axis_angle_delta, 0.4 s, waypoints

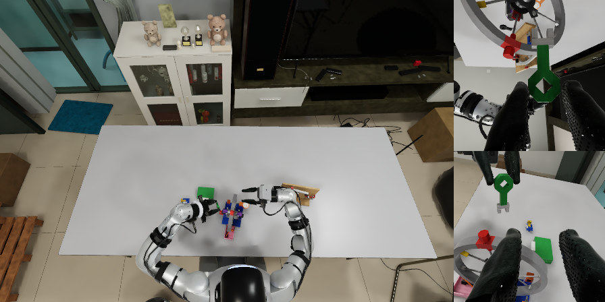R 328 -36 269, 10 97 -23, 98 -6 18, 30. L 288 80 262, 31 -70 -64, 93 37 5, 25. Camera 28 42 1169, 49 -1 -87, -1 -100 0

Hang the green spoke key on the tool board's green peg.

right position: 0.1 0.0 0.2; rotation: 0.31 -0.95 -0.05 0.5; gripper: 3.0
left position: 1.7 -4.0 4.3; rotation: 0.13 -0.32 -0.94 15.3; gripper: 0.0
